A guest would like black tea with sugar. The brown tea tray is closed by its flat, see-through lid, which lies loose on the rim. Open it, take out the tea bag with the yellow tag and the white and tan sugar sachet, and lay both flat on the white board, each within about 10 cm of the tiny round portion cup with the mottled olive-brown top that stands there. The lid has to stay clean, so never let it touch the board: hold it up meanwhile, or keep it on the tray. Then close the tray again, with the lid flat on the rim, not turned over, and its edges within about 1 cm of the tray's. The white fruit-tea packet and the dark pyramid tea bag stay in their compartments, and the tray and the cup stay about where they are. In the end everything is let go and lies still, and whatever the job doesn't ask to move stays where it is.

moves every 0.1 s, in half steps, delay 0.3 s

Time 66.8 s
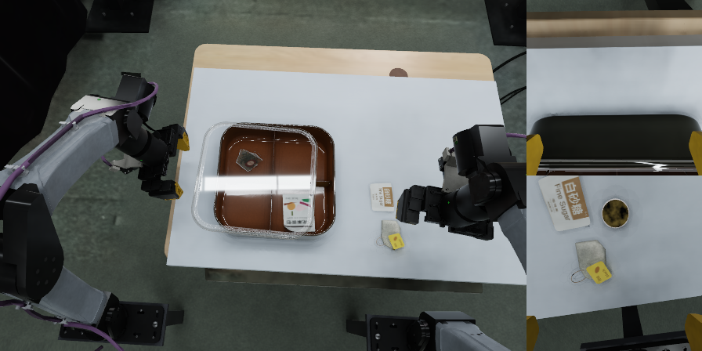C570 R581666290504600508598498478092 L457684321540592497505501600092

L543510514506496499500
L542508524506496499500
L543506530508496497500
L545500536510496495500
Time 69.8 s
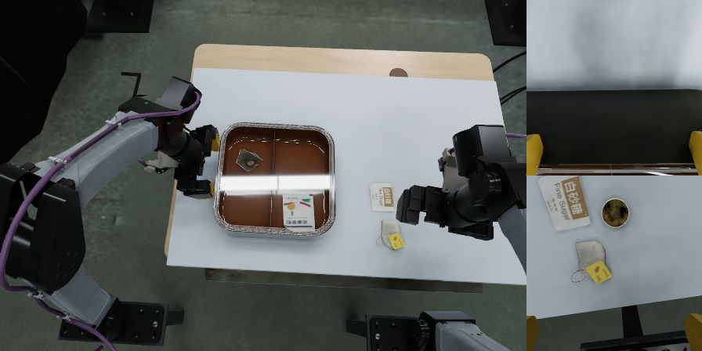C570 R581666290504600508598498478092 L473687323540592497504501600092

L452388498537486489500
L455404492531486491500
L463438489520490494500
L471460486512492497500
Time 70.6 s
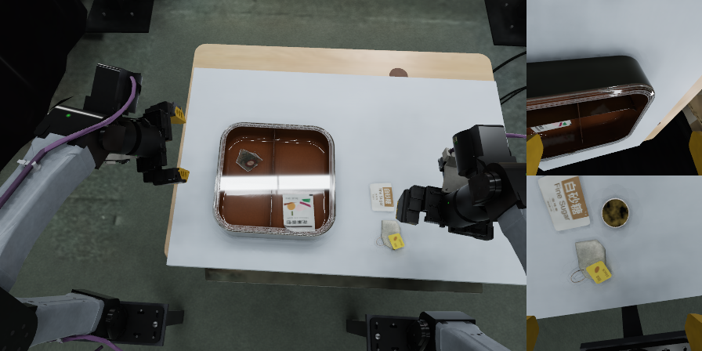C570 R581666290504600508598498478092 L461663326546585527490475596092

L485496483
L485496483
L487498487
L491500491
L496504494
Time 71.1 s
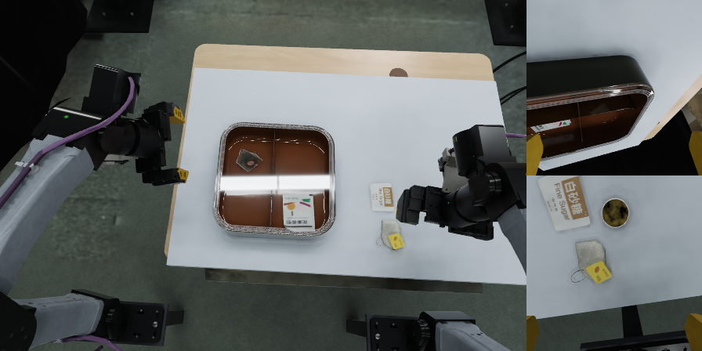C570 R581666290504600508598498478092 L461662325546584528489474596092

L498504496
hold
hold
hold
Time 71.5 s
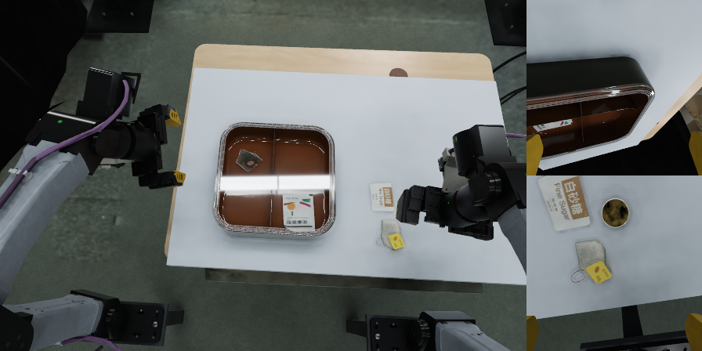C570 R581666290504600508598498478092 L460662324546585528488474596092

hold
hold
hold
hold
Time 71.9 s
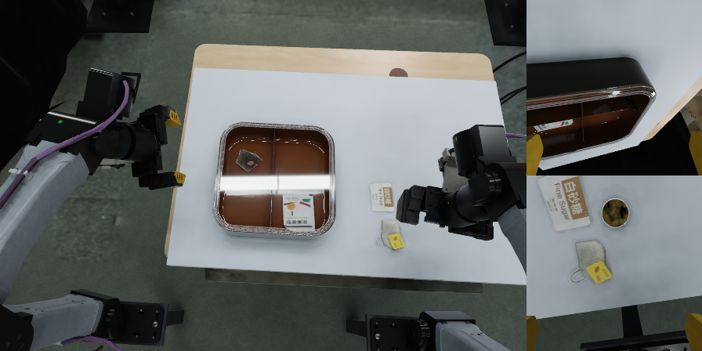C570 R581666290504600508598498478092 L460662323545585528488475596092

hold
hold
hold
hold
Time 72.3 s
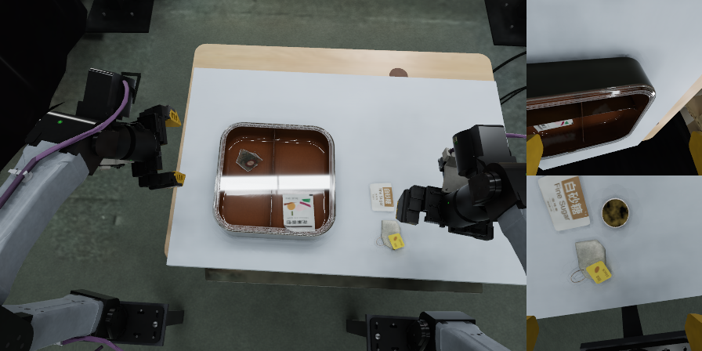C570 R581666290504600508598498478092 L460662323545585528488475596092

hold
hold
hold
hold
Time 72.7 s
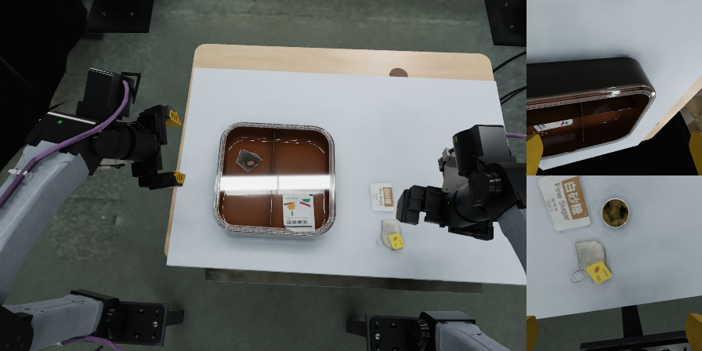C570 R581666290504600508598498478092 L460662323545585528488475596092

done
